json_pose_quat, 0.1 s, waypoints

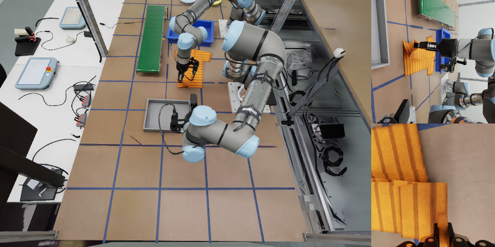R 459 305 88, 8 -3 -100, 17 99 -1, 12. L 407 640 311, -1 -94 -34, 0 -34 94, 88. Camera 469 1155 1027, -4 -49 -87, -100 1 4
{"right": {"position": [0.459, 0.305, 0.088], "rotation": [0.040, 0.083, 0.996, -0.010], "gripper": 0.012}, "left": {"position": [0.407, 0.640, 0.311], "rotation": [0.573, 0.820, -0.003, -0.003], "gripper": 0.088}}

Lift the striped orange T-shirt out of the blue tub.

{"right": {"position": [0.461, 0.321, 0.068], "rotation": [0.034, 0.079, 0.996, -0.010], "gripper": 0.000}, "left": {"rotation": [0.572, 0.820, -0.003, -0.005]}}
